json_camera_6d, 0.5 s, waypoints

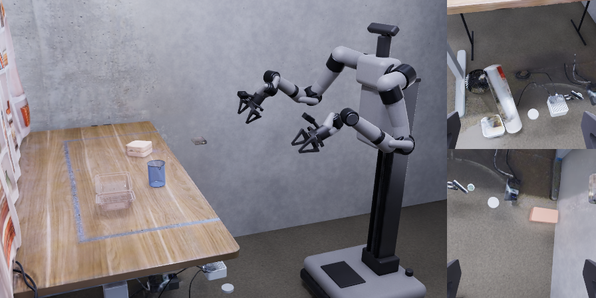R 99 -157 2298, -59 76 27, -40 -56 73, 89. L 301 -9 1914, -87 50 2, -17 -33 93, 89. Base. Camera 791, 0 -94 -34
{"right": {"position": [0.099, -0.157, 2.298], "rotation": [-0.702, -0.323, -0.635, -0.398, -0.561, 0.726], "gripper": 0.089}, "left": {"position": [0.301, -0.009, 1.914], "rotation": [-0.466, -0.801, -0.376, -0.175, -0.333, 0.927], "gripper": 0.089}, "base": [0.000, 0.000, 0.000]}

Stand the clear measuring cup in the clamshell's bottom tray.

{"right": {"position": [0.099, -0.157, 2.298], "rotation": [-0.701, -0.324, -0.635, -0.399, -0.560, 0.726], "gripper": 0.089}, "left": {"position": [0.301, -0.009, 1.914], "rotation": [-0.466, -0.801, -0.375, -0.175, -0.332, 0.927], "gripper": 0.089}, "base": [0.023, -0.005, 0.000]}
